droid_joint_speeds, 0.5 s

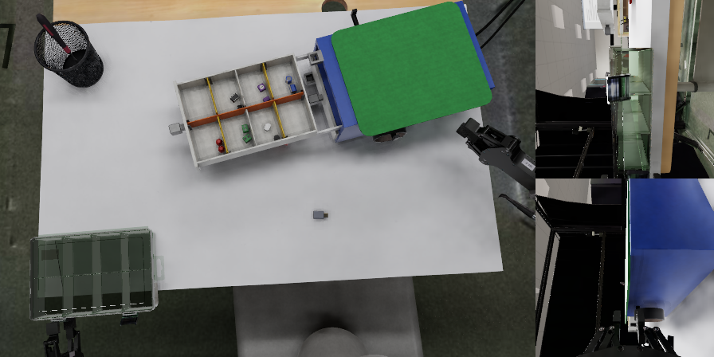R joints -13 47 -23 -83 112 26 39, 388 -188 100, 68 73 -1, 0 -1 -100, 19. L joints 46 21 -15 -57 72 -22 72, 113 487 26, 99 12 0, 0 0 -100, 53. Camera 204 146 816, 17 -1 -98, -6 -100 0

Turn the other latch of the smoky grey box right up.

[0.00, 0.00, 0.00, 0.00, 0.00, 0.00, 0.00, 0.71, 0.08, -0.04, -0.09, -0.08, 0.04, -0.04, -0.01, 0.23]
